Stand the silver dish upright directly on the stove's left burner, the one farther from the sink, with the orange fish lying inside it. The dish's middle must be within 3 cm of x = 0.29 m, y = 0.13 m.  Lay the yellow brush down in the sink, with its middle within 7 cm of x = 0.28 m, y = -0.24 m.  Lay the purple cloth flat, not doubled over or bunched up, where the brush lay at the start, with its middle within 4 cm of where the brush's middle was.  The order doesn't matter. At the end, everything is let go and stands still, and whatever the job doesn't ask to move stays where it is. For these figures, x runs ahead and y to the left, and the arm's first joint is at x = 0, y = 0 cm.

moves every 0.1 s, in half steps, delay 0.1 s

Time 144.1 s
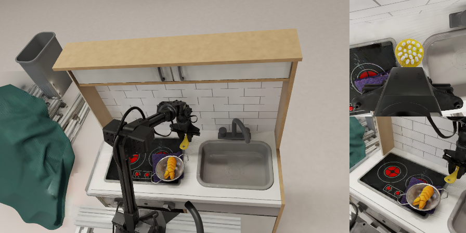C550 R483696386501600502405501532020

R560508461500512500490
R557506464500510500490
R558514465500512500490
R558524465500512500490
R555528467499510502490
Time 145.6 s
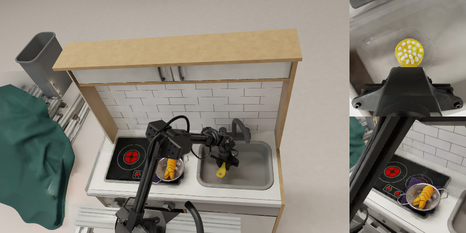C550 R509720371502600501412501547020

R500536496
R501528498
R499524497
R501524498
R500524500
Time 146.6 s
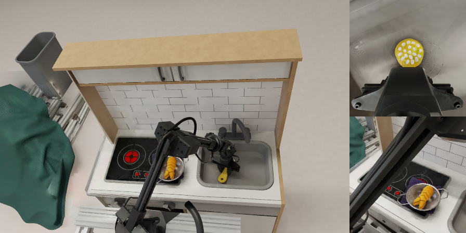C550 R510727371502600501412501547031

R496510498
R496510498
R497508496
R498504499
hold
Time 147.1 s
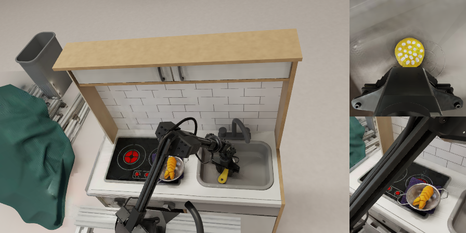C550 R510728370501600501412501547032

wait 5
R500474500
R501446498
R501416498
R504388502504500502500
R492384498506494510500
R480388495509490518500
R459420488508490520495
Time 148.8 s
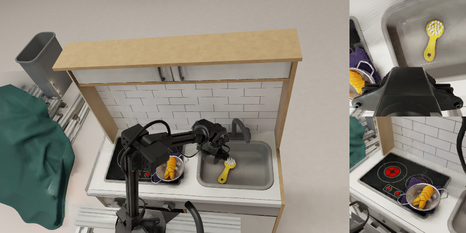C550 R494698366479597509410477537028

R455492491503492508500
R465496494503494504495
R462500492504494506495
R464500491504494506500
R472498493
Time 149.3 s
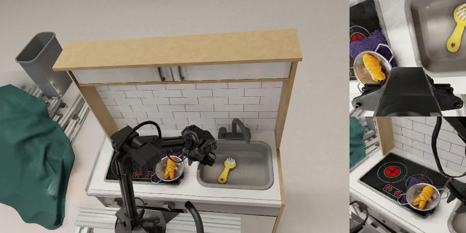C550 R484699363471595510411470533024

R476498494502496501500
R479496498503496504500
R479496496
R482496495504496502500
R479498496
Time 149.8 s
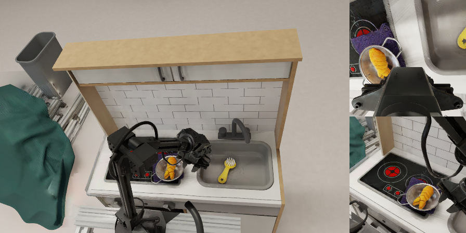C550 R480700362469594511411467531024

R484496496502498501500
R487494498
R494494499
R496494500
R496494500
R496494500
R496494500
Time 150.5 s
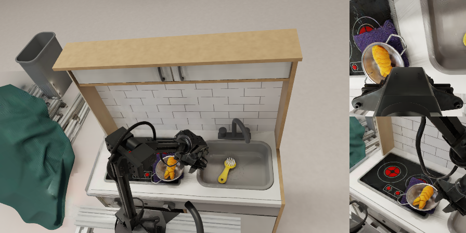C550 R478700362469594511411467531024

R496496500
hold
hold
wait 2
R497510501
R495520502
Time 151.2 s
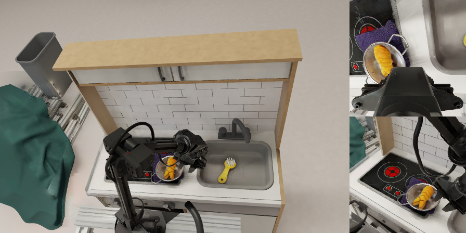C550 R478699362469594512411466530024

R492526503
R490528502
R489532499496498503492
R489532499497498501492
R494520499497500501479
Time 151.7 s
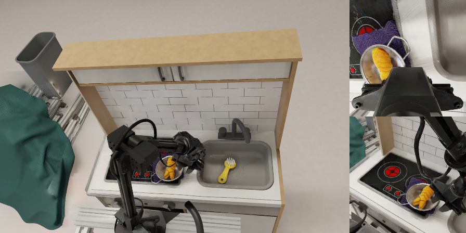C550 R476705364469594513410467529017

R496510498497500501483
R501506498497500501495
R501506498499500502495
R501506498499500502495
R501494498
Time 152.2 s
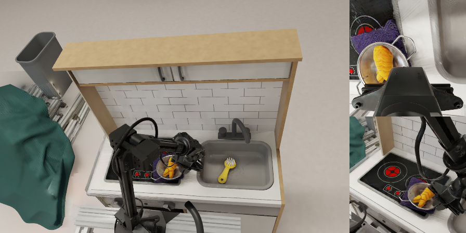C550 R475705364469594512410467528006

R501480498
R502464501
R504450502
R504464502
R504484502
R504494502
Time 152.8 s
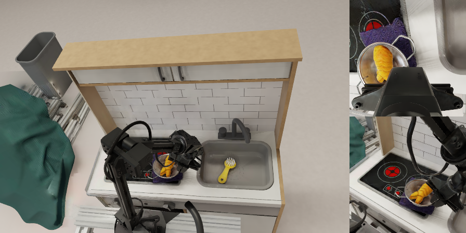C550 R474700362467594510411465528006

R503494504
R504494502
R504494502
R504496502
R501498503
hold
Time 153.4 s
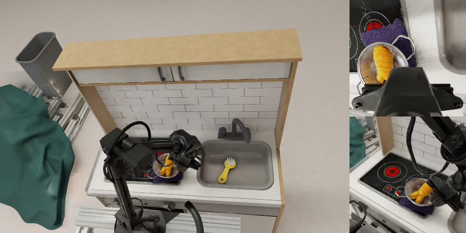C550 R474700362467594510411465528006

hold
R479500514501496498495
R457500527500492500495
R443500538501488498495
R436500542501486498495
R452500532503488499495
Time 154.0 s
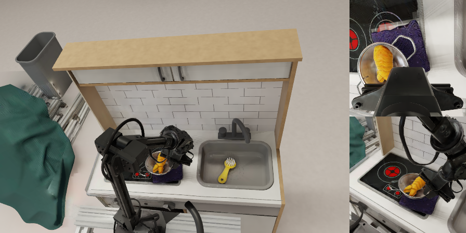C550 R464699368467594506409466523006

R451502531502490501495
R443504536500490500495
R453502535503490499495
R450504533502488501495
R442508535500490500495
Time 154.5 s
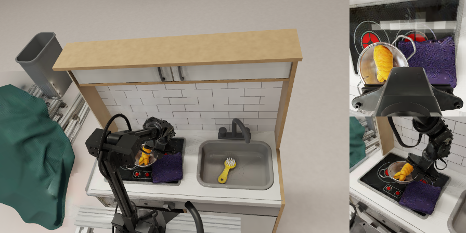C550 R453698376467594505407466514006

R453508530500492500495
R452514527500488500495
R452520529499490502495
R455524527500492500495
R472518515
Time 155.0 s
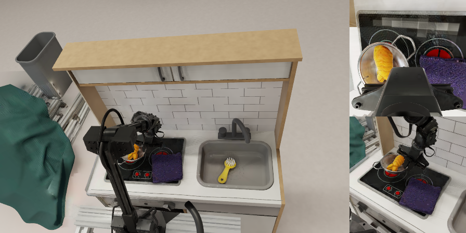C550 R442700384467594503406467505006

R483522507
R489528508
R491532504499500502495
R489526504
R493522505
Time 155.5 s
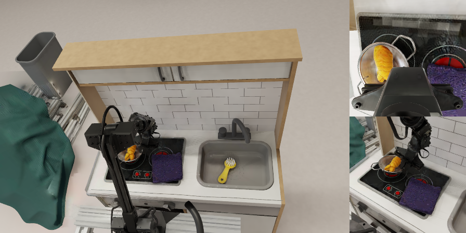C550 R439705385466594502406466507005

R493520505
R494520504
R493520505
R494520504
R495514502500498500515
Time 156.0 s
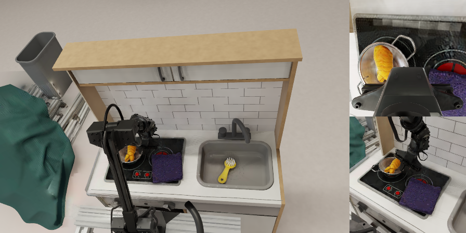C550 R438708386466594503406466506005

R496510498498498499515
R496510498498498499511
R499512497
R498510499
R499510497
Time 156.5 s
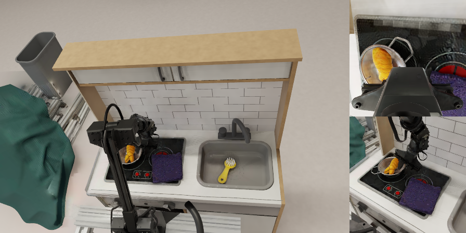C550 R437708386466594502406466506019

R501506498
hold
hold
hold
hold
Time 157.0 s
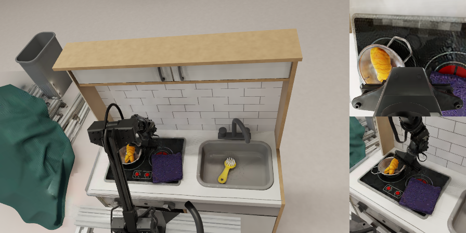C550 R437709386466594502406466506019

hold
R509474500
R518448500
R539450489502498492505
R563460482505500482505
R544478484499502488500
R541488476498502490506
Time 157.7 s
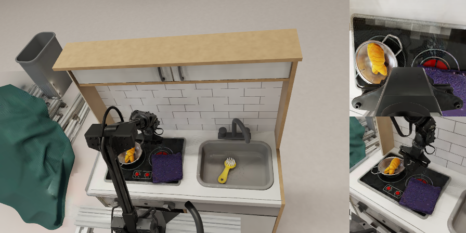C550 R446701386474596504403474502024

R560494465497500483506
R557496468499500484500
R557500471499502484506
R557508468499500484506
R553508471500500487500
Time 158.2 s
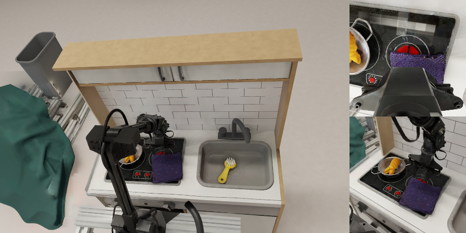C550 R459702379488599501401488500034

R531502482500502491500
R523506485499502493500
R525512486500500491500
R524512483499500493500
R520512483
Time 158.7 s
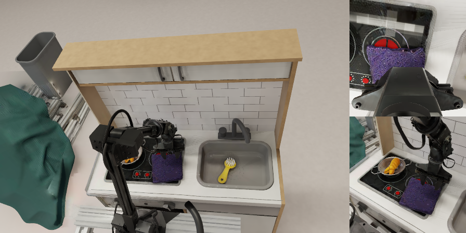C550 R466704376496600502400496498035

R516510486499502497500
R514510485498502495500
R513512484
R512512486497500496500
R513510487
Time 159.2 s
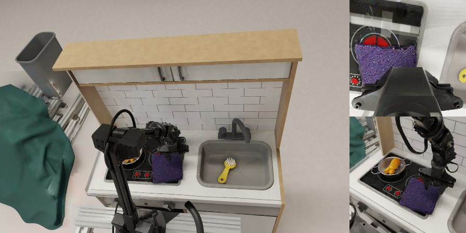C550 R470705375500600503400500497035

R509508487
R505506489
R503504490
R501502489
R500502491
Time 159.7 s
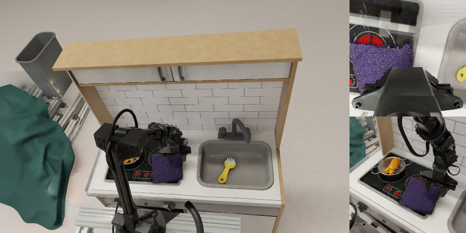C550 R471706375500600503400500498035

R502502492
R501502494
R500500496
hold
hold
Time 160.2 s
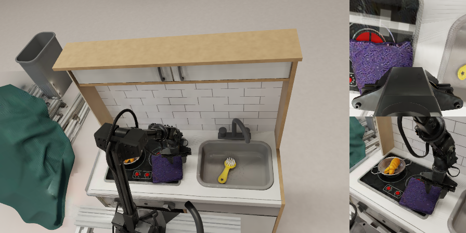C550 R471707374500600502400500498035

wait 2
R498512499
R500522500
R499528497
R499526497
R499520497
R498510499498500499465
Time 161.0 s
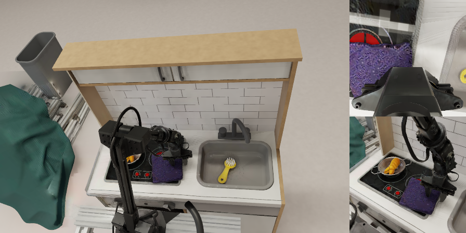C550 R471711374501600502400501498035

R500506500498500499465
R498504499500500500480
R496504500499502502492
R496504500499502502492
R496504498497500501492
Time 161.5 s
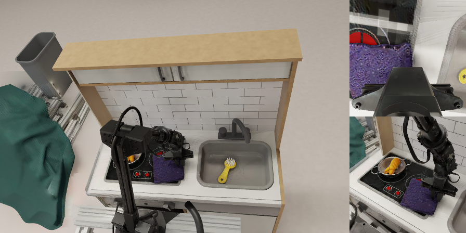C550 R472711373501600502400501498009

R497490501
R497476501
R498482499
R500488504
R500492504
R500492504
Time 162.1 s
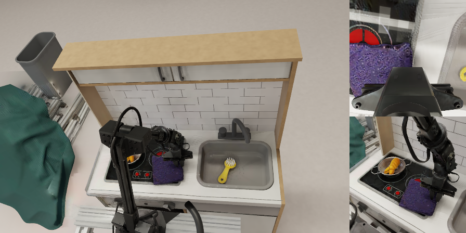C550 R471711372500600500400500498009

R500492504
R500490504
R499492502
R499496502
hold
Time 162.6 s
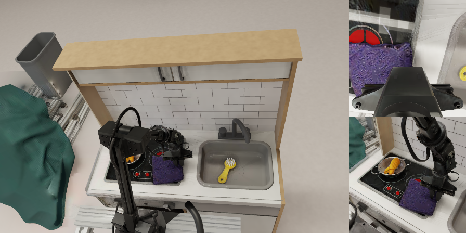C550 R471710373501600500400501498009

hold
hold
R501500530500506500492
R500500558500512500492
R500502574503510499492
R500508563500508500492
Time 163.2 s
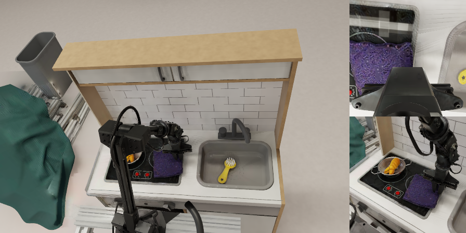C550 R471708381501600501400501505009

R501508552500508500492
R501508530
R502512523
R501512525497502501492
R500512527
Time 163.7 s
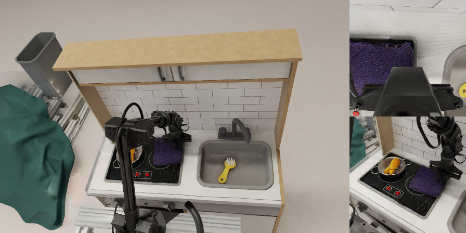C550 R471709391501600502400500510009

R500510522498502499492
R500510518
R502510514
R500508513500502500492
R502510514
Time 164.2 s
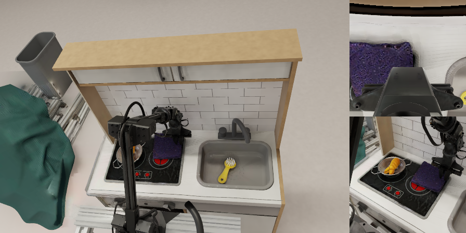C550 R471710395501600502401500512009

R502508514
R501508507
R499508502
R501506503
R500508500
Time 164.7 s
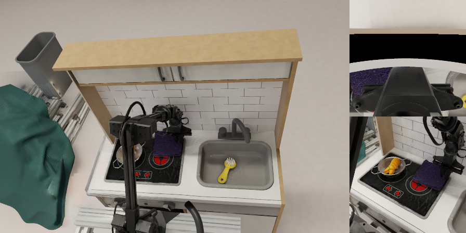C550 R471710397501600502401500512009

R500508500
R500508500
R500504500
hold
hold
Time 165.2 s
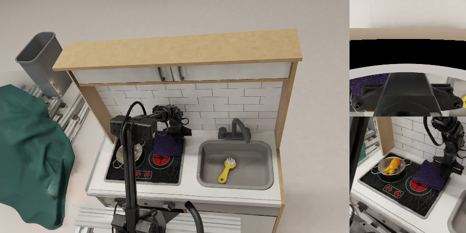C550 R471711397501600501401500512009

hold
R500502500500500500517
R500500500500500500517
R500500500500500500512
hold
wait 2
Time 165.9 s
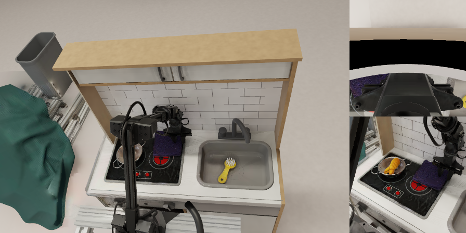C550 R471711397501600501401500512024

hold
R501482498
R504462497
R514438489501500498514
R523420485505500498514
R531420473504502500525
R542426461503502499518
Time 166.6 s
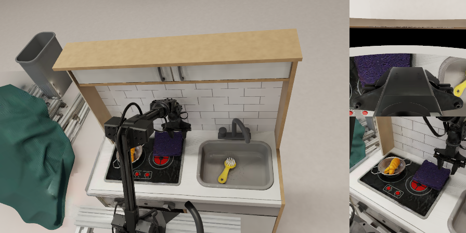C550 R474698395501600501401501512046

R528458472502502501509
R511484488
R501496494
R498498495
R498498495
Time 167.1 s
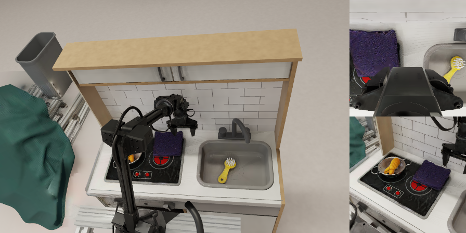C550 R478693391501600502401501514054

R498498495
R502496496
hold
hold
hold
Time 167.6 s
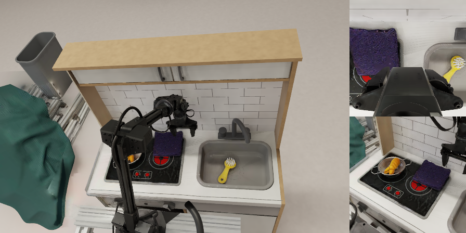C550 R478693391501600502401501513054

hold
hold
hold
hold
hold
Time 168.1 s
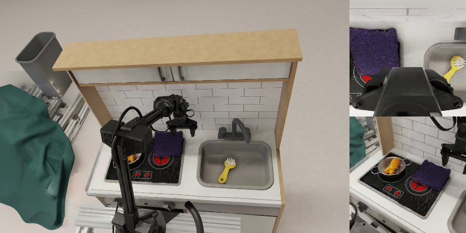C550 R478693391501600502401501513054

hold
hold
hold
hold
hold
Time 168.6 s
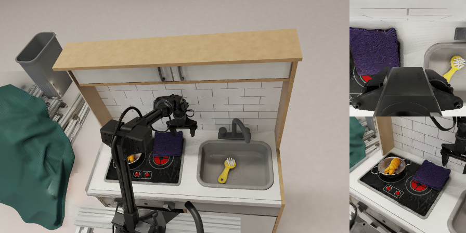C550 R478693391501600501401501513054

done
